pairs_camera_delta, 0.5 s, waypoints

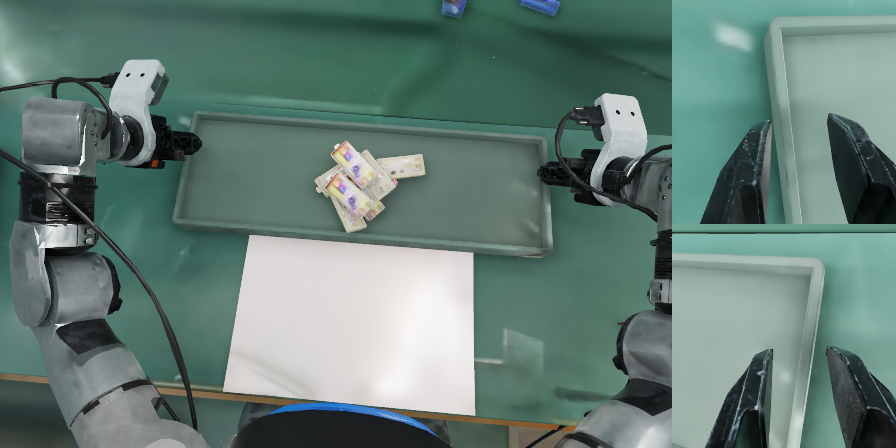R 280 -67 632, -25 -18 95, 97 3 26, 28. L -199 -103 647, 32 -9 94, 94 10 -31, 28. Camera 637, 0 -30 -95

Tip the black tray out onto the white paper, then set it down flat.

R: position x=+1 y=+10 z=+27 rotation rx=-5.3 ry=+0.4 rz=+0.3 grip=-1 | L: position x=-5 y=+9 z=+25 rotation rx=-2.2 ry=-1.1 rz=+0.0 grip=-1
